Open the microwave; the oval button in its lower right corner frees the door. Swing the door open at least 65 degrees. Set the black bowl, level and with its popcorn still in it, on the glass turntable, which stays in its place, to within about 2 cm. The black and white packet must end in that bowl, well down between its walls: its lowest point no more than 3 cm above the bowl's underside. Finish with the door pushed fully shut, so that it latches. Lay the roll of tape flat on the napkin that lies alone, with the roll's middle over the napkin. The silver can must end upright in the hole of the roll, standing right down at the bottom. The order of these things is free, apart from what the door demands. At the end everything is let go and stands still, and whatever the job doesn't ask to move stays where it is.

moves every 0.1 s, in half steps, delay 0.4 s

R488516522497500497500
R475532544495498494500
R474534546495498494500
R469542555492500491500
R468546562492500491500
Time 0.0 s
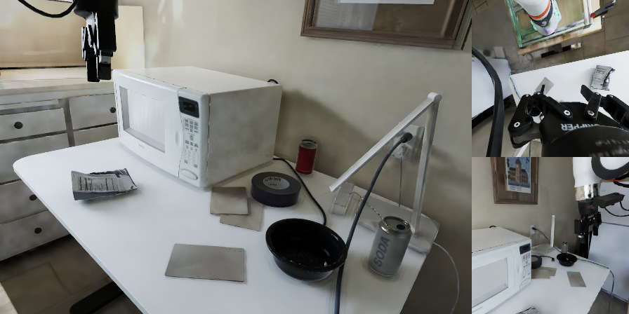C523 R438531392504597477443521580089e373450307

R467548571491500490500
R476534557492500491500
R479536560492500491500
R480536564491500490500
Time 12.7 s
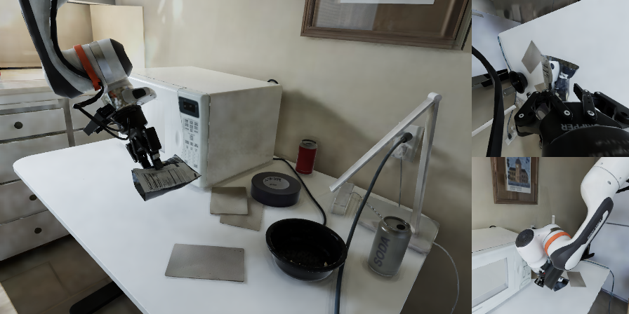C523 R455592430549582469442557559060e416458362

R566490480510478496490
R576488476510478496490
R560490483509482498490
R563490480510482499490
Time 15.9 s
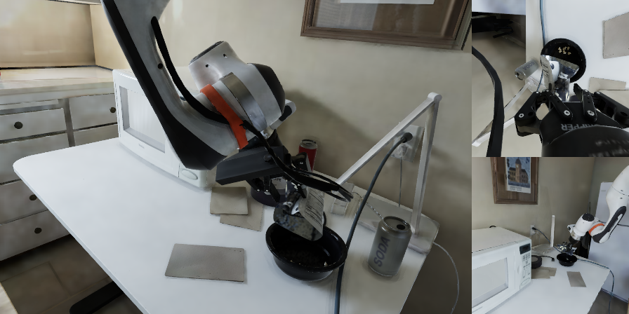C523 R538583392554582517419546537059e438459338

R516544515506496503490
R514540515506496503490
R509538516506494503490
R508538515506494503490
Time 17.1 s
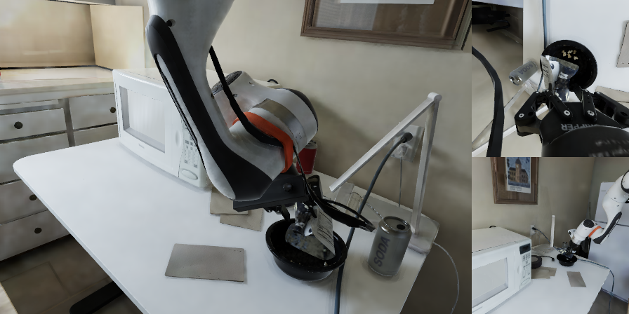C523 R544594391553582521417545533059e449467337

R497520514
R497520514
R497520514
R497520514
R497520514
R497520514
R498518513
R500514508
R500508506
R500502503
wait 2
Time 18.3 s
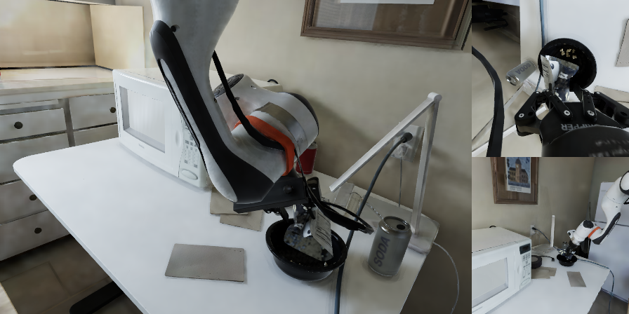C523 R544596392552583522416544533059e450468338

hold
R500510500
R503524500
R506536500
R508544500
R510532499500500497526
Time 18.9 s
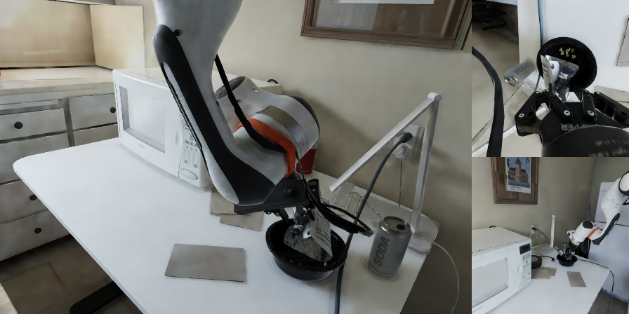C523 R544596393551583522416543533059e451469338

R510520499500500497526
R510506499500500497526
R510498499499500496520
R507494499499500496512
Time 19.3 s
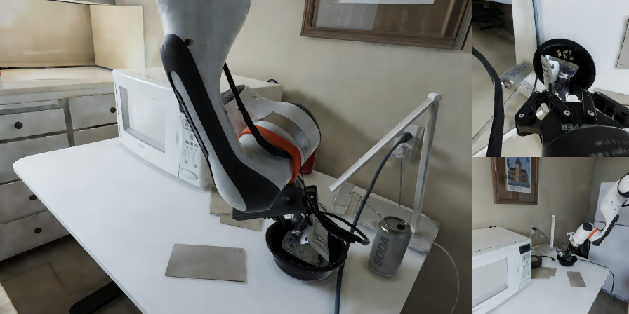C523 R543601393551583523416542533059e453471338

R506496497
R506496497
R504498496
R504498496
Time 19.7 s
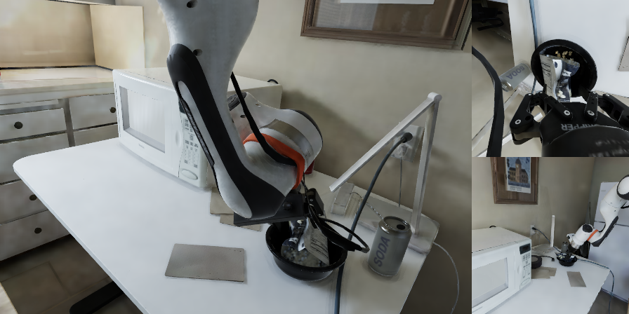C523 R544603393550583523415542533083e455473337

R504498496
R504498496
R504498496
R504498496
R488472490
R470444482
R440412479
R410386476
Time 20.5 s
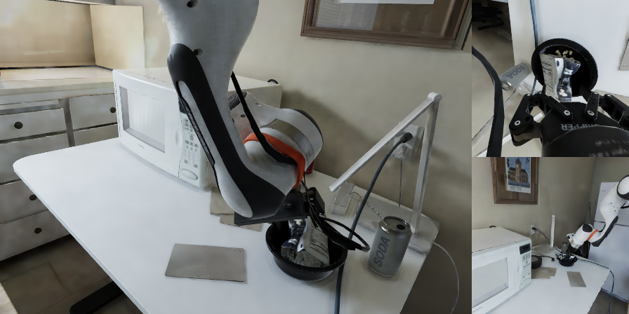C523 R544603393551583523416542533085e455473337

R395404495500502500500
R390432514
R390464531500502503500
R418484523
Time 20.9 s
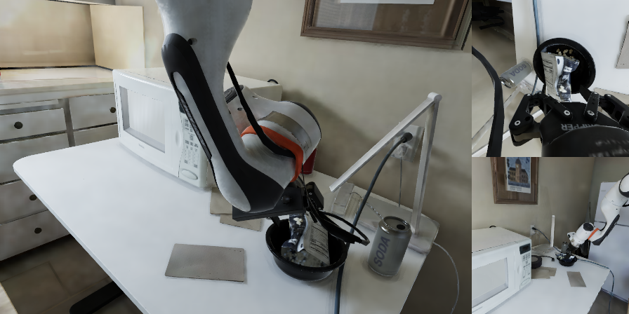C523 R542598393551583524416543533085e452470336

R425498528500506503491
R429502532501508501491
R422504542501508501492
R439498531501506499500
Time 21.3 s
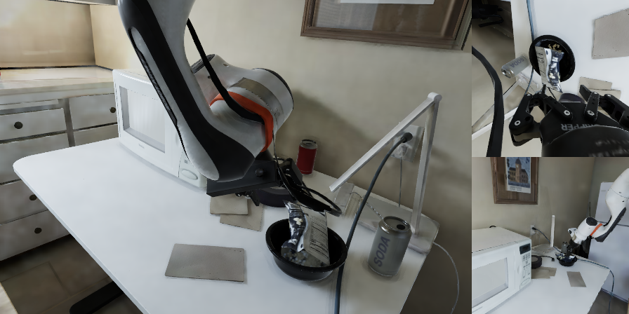C523 R529589397550583526415542532085e441461336

R436496534503506500474
R435494535503506500474
R426496541504506502476
R442494529501504499486
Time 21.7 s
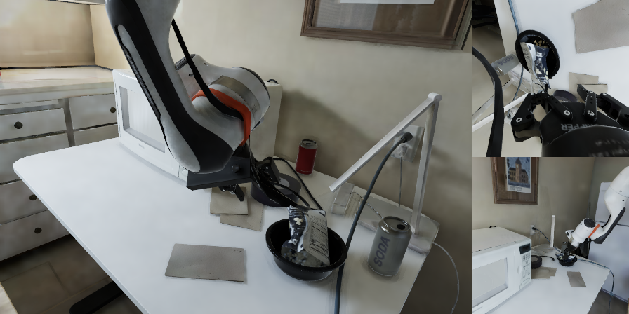C523 R519591404548583526415539535075e438459338

R439494531503506500463
R436496534506506500468
R426498541507508502470
R442496529504506502480
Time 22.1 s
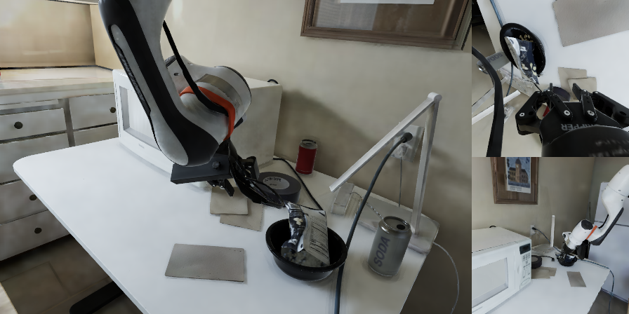C523 R511592411547584528414536537052e437459340

R442496531506506500473
R439498534507506502483
R430500542508508503484
R443500530507506502493
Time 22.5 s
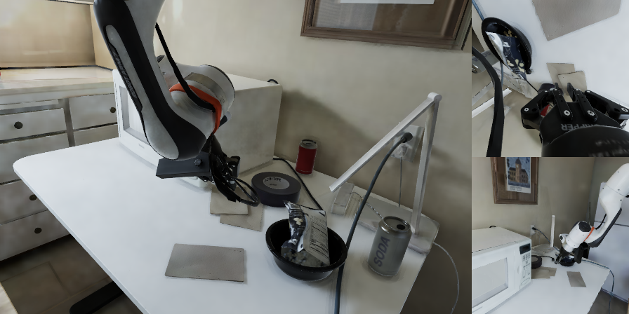C523 R502594419545584530414532540024e435458342

R442502534507506502500
R439506537508506503500
R430508545511506506500
R445508534508506503490
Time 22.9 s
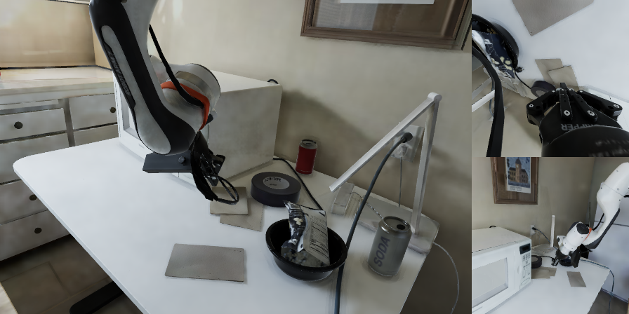C523 R493594426544584533414527544002e434458344

R442512537510506505498
R439514540511506506498
R430516548515508508500
R446514536510506505500
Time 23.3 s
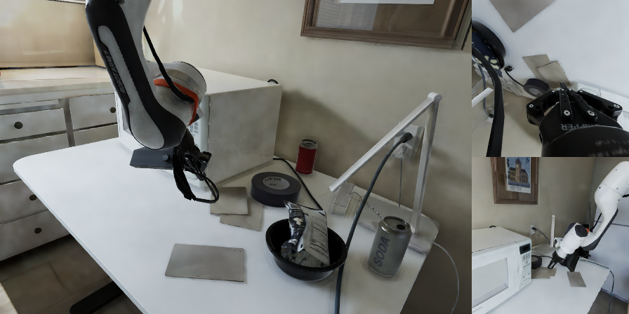C523 R484595433542583537415522547002e433458346

R444514540511506506500
R441514546514506506500
R434514555518508508500
R450512543514506506500
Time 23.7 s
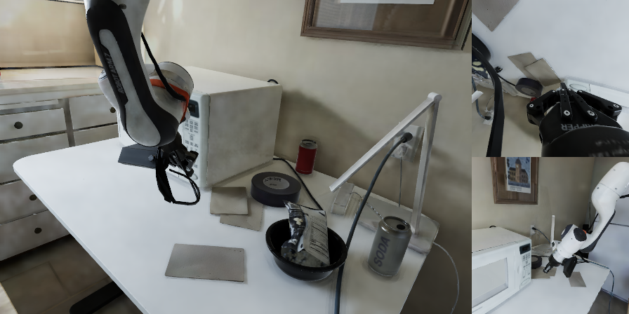C523 R475596440540582541416516551000e434459348

R451522547514506506500
R453534549514506506500
R449542554515506508500
R467552549510504508500
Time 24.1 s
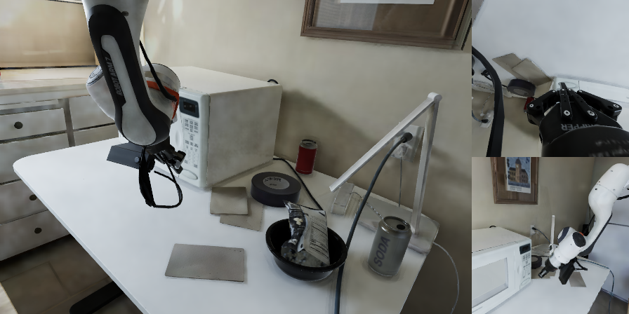C523 R466598447539580546417509555000e435461350

R488554541505502506500
R506552530
R513546523
R509534513
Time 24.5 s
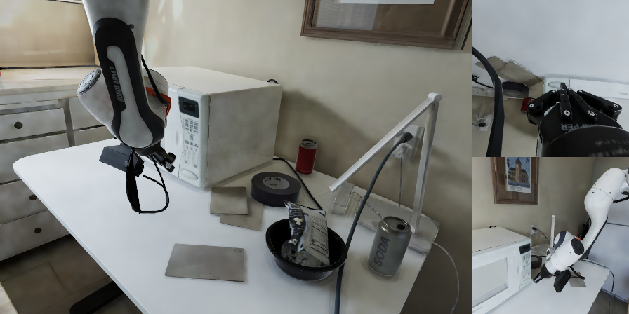C523 R460602454538578550419503558000e438465353

R511524512
R511514512
R514508512
R515506513
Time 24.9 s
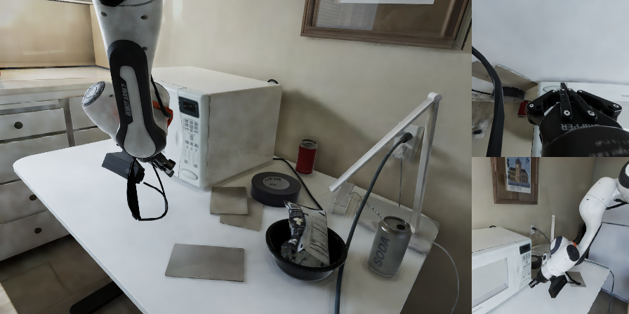C523 R459608458537577551419499559000e444471356

R512506513497496497500
R511508512494496497500
R507510507494494497500
R503510503494494497500
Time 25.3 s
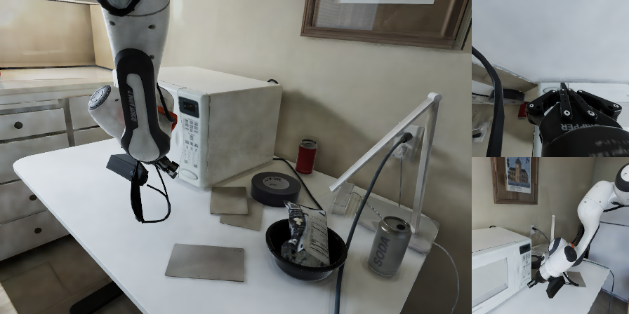C523 R461609461537577552420498560000e447473357

R499510499494496500500
R496510496494496500500
R497508494493496498500
R497508494493496498500
